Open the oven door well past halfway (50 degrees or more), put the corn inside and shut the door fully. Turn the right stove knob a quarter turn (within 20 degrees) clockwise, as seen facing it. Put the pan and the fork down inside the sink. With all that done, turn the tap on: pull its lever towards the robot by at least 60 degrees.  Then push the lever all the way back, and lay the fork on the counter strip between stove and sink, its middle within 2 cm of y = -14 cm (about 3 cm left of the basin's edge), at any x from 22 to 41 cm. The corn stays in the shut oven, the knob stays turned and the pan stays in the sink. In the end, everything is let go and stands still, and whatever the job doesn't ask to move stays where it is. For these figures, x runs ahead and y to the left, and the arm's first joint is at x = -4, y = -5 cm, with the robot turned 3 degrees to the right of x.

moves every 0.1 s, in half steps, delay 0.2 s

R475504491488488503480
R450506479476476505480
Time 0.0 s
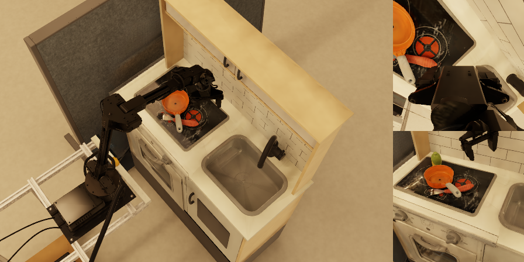C563 R508821443522598497402522503056

R416512465461462510489
R393514456450450514500
R382514449445446518500
R376514447442442517500
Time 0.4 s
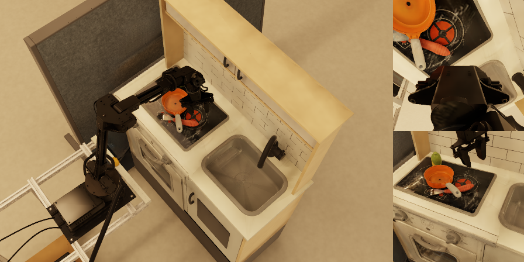C563 R498824438519597483403516483037

R379514448442440517500
R379514448443438519500
R384518449441438520500
R390520448439438519500
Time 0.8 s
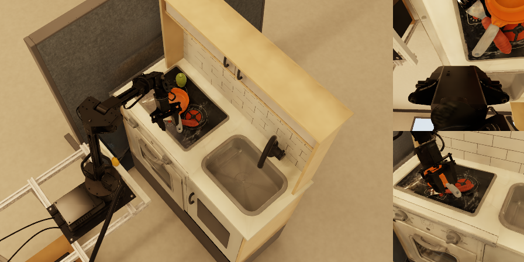C563 R475828427519586453416489447037

R404528457439444521500
R416532465443448519500
R442552485444450517500
R462566503446452516500
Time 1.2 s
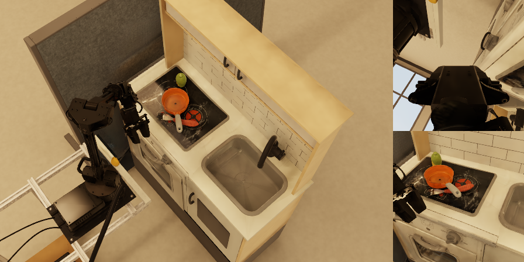C563 R455833418532567433443456430037

R477582514443456515500
R486590514441460514500
R492600523440458512500
R494600522442458511500
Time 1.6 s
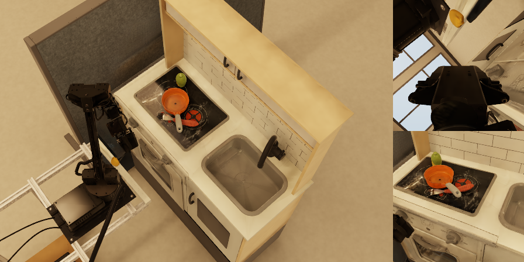C563 R447846416546542422469425441037

R495606519439456510500
R495612519439454510500
R499608520440450506500
R505600522445448503500
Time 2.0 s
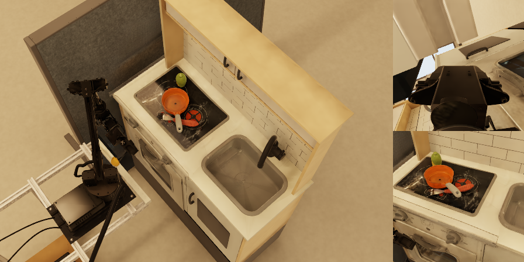C563 R446869423568517429494404471037

R515572520461456501500
R524548516476462499500
R537520511487466499500
R546506507495466498500
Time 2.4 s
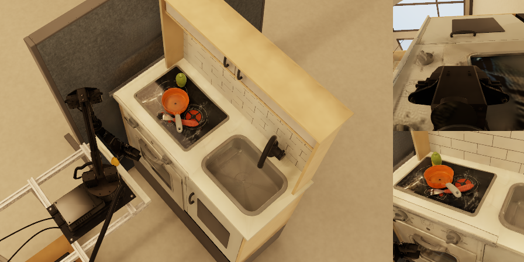C563 R449884426586503449501400496037

R540498503495472498500
R533498497496478500500
R520498496498488501500
R508498494
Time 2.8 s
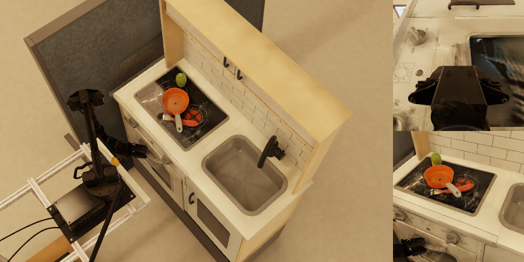C563 R456885431596501474500400499037

R506500498
R504500498
R504498498
R505500496
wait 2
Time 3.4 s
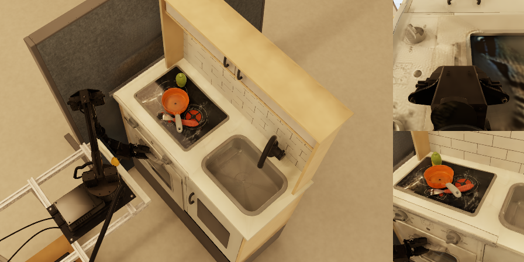C563 R457885430597501475501400499037

hold
R502498499499500498463
R500500500499500498463
R501498502500500500478
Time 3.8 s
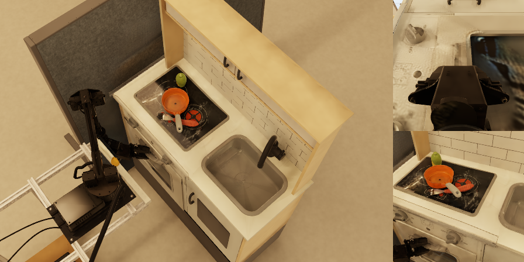C563 R457885430597501475501400500029

R500504500499500503493
R501504502499500503493
R499504503499500503493
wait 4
R487500499500506500493
R471498497500514500493
R451496486498526501493
R434496477500536500493
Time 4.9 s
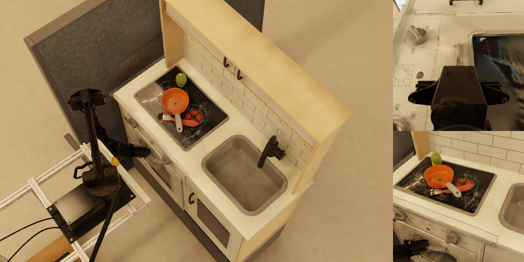C563 R456884429596499472499400499007

R426498479499540498493
R424500479497540499494
R420502485497536499494
R419502492497532499494
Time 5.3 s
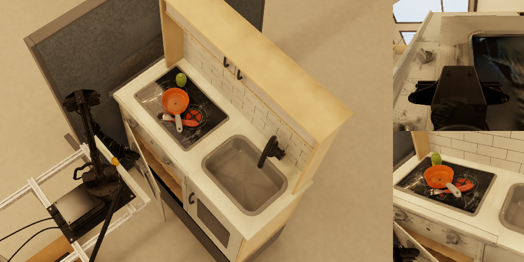C563 R446884424585500447500400499007

R418502501499524498494
R418502506499518498494
R415502514498508501494
R413504521498500501493
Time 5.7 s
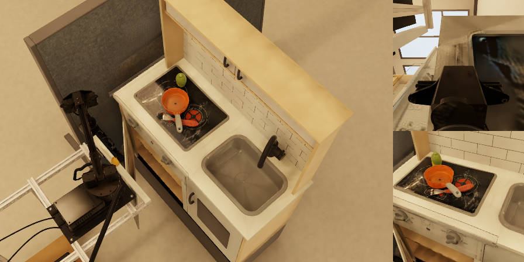C563 R432884422565500424500400499007

R425504522498494501493
R439504521502492504493
R463502511499492503493
R482502503499494503493
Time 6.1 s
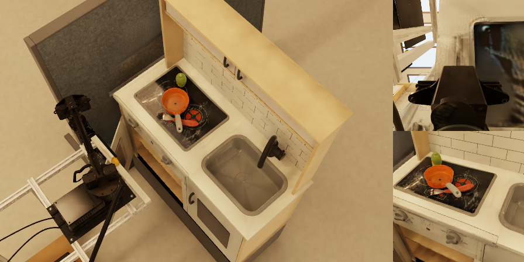C563 R419884426560498420498400501007

R487500501
R489500500498494501493
R489500500498494501493
R489500500
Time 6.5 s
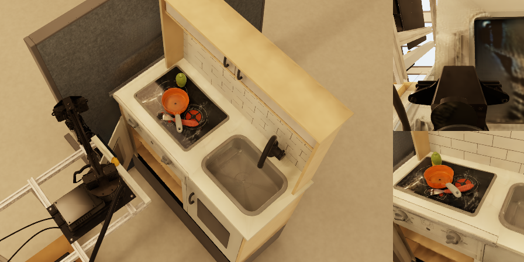C563 R417884427561499421498400500007

R491500499
R493500499
hold
hold
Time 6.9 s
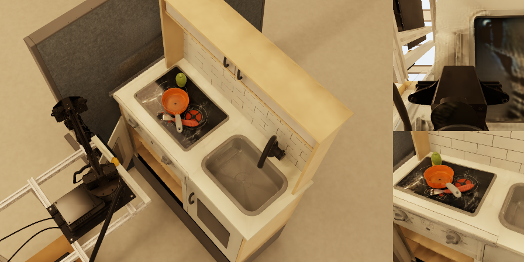C563 R416884427562499421499400500007

hold
hold
R498498501501500502540
R497498503503500503540
R497498503506502504539
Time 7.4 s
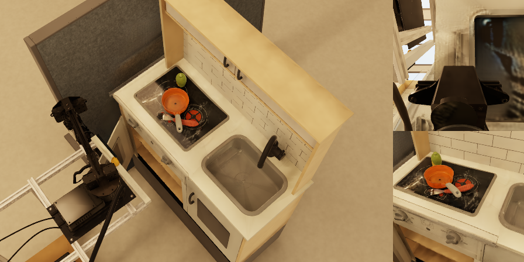C563 R416884427563499422499400501012

R502496506507506506519
R495494515519506516506
R486494523532508526500
R480486530538508530500
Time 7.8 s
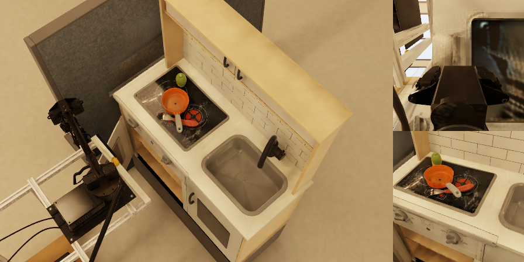C563 R414887428566507425505400495055

R479482528537508532500
R496462538536504529500
R517442551537502526500
R537412558540498524500
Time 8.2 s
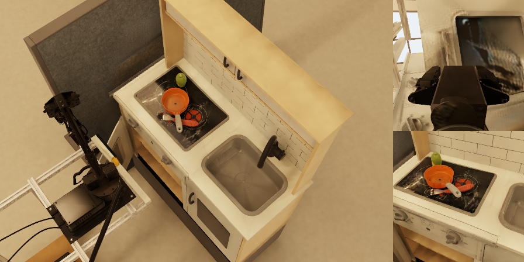C563 R410886432563536431524407474055

R552390563541494522500
R558376552541496520500
R560370540543498519500
R562370524542498517500
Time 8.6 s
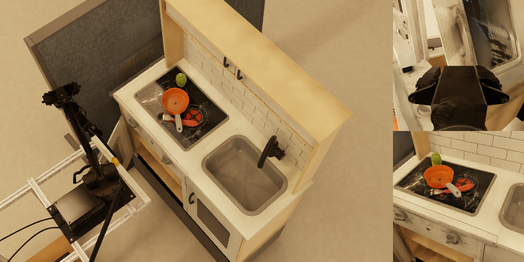C563 R416867443560563452544423454055

R565370521545498516500
R568372517547500515500
R572380518547500515500
R582408520544502512500
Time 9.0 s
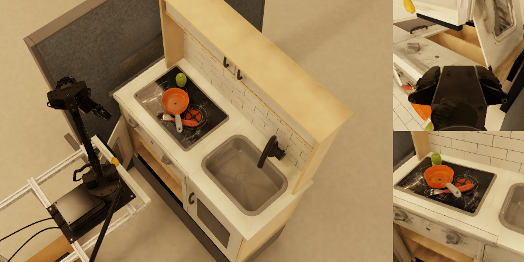C563 R424847448557578474556440442055

R590432524539506510500
R611450534539508506500
R630460543543510504500
R643472543542512502500
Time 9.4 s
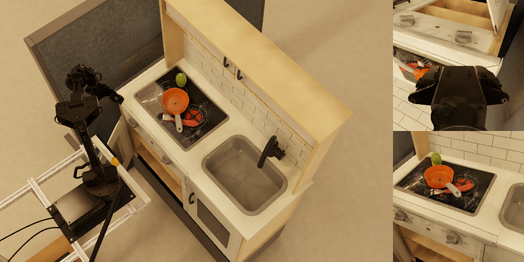C563 R436830455551586501565463433055

R647482541539512501500
R648484538539510501500
R650486533539512501500
R634500527532514500500
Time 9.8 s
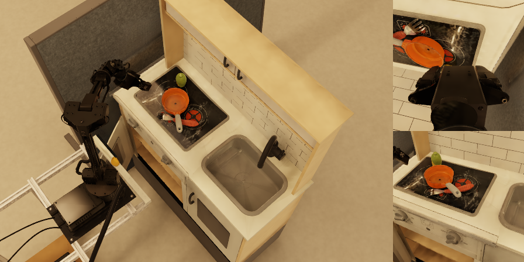C563 R461826468548582530569486429055

R618514518526514500500
R582530505516514502500
R556534494507512501500
R535520490503510503500
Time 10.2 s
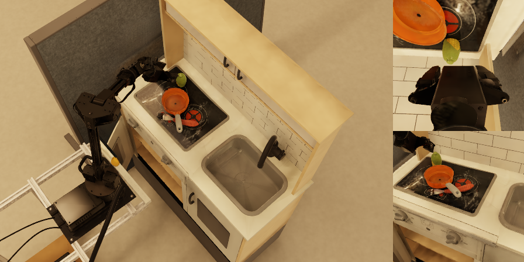C563 R477828476549576544569498427055

R525502487503510503500
R523494488505510502500
R521494487505510502500
R521492487505510502500
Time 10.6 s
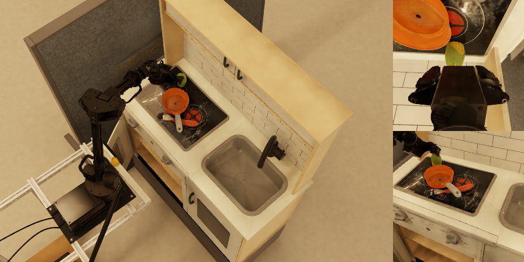C563 R480832476549576544568498427055

R523494486503510503500
R518494491503508501500
R510496494
R503498497
R502498499
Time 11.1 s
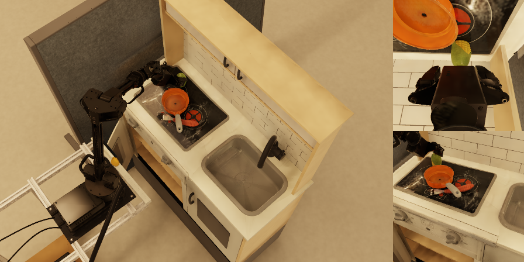C563 R483832475550575542566499425055

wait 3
R506516504
R510532509
R514544512
R515552511
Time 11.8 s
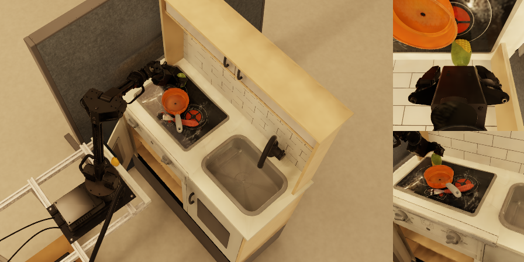C563 R484832476551575543565500424055

R512542508
R509532505
R503518503
R501510502
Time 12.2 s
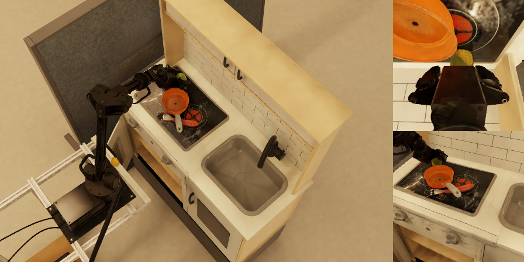C563 R486840478551575543565500424055

hold
hold
R500502500500500500460
R500502500500498500460
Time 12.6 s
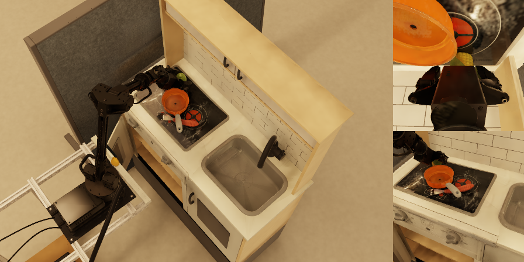C563 R486841478551575543565500424055

R500502500500500500460
R500504500498500501467
R500502500498500501467
R502500499500500500467
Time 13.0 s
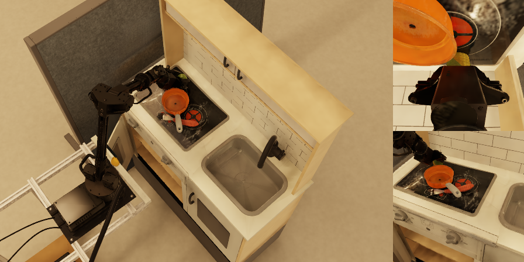C563 R486841478550575543565500424033

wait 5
R499480498
R497460499500502500490
R479448491497504499490
R461446484495502498490
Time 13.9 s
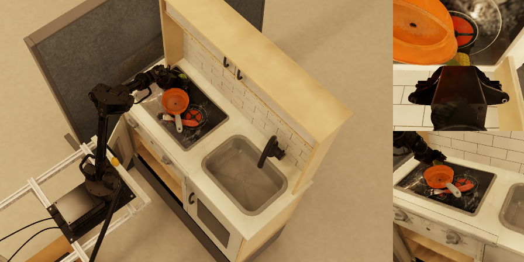C563 R486840478549576543566500425033

R443450463490504498490
R427458448487506499490
R410474423480510499490
R403478412478512498490
